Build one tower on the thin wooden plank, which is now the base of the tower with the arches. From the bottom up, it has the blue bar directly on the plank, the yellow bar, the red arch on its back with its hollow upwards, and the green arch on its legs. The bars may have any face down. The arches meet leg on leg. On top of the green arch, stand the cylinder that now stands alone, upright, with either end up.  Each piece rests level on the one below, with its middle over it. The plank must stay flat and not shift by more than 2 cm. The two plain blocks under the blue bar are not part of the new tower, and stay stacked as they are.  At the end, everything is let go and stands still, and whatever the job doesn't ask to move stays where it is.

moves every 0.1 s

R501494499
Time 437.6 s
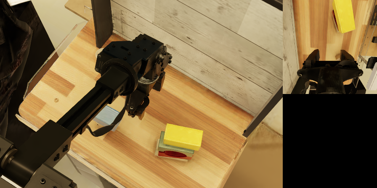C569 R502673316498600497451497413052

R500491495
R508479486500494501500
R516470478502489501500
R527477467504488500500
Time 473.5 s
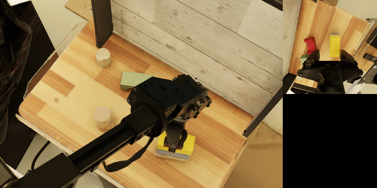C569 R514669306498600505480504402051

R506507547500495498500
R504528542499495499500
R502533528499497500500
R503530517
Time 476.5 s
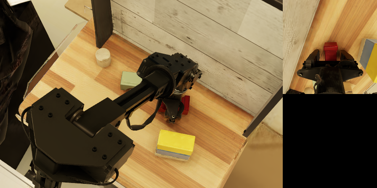C569 R515692321498600504485503401051

R498503498
R499501498
hold
hold
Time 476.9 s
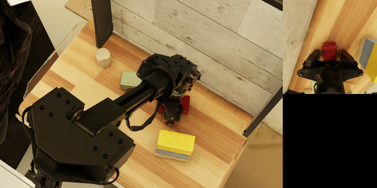C569 R515693321498600503485503401051

hold
hold
R500500500500500500460
R500500501501500500460
R500500500500500500463
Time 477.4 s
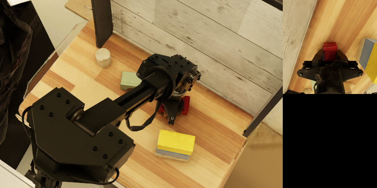C569 R515693321498600503485503401029

R500500500500500500472
R500500500500500500472
R500500500500500500472
R500493500
R500487500
R500471498
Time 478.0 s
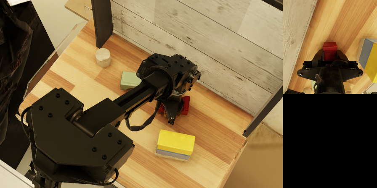C569 R514691320497600502485502401029

R500455497
R501443486502502499490
R501440474501503499490
R502451462502505498490
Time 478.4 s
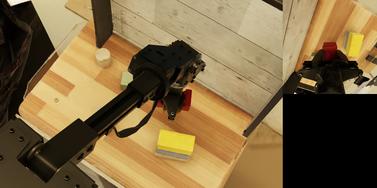C569 R514671314498600504485503401029

R502468454502506499490
R499491460500505500490
R500505469500505500490
R500511483
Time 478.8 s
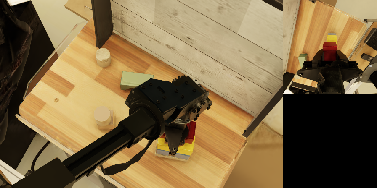C569 R514669300497600503480502402029

R502509493
R501504499
hold
R501499499
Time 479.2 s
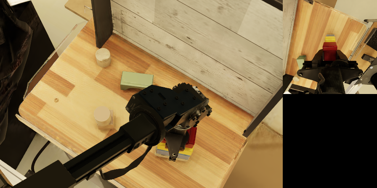C569 R514670300498600503479503402029

R501499499
hold
R500507500
R498515500499500500490
R498514499
R498511499
